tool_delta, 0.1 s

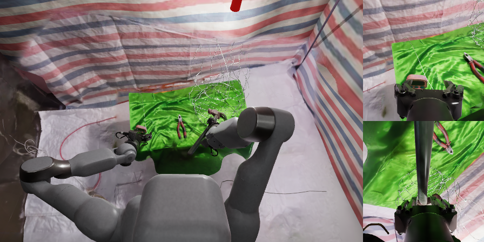R 190 1062 447, 11 78 62, -75 -34 56, 35. L -231 1169 422, 13 73 67, 98 2 -22, 86. Camera 1264, 0 92 38, 100 0 0

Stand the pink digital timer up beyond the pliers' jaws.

R516525507496503497465 L494473495499502503501
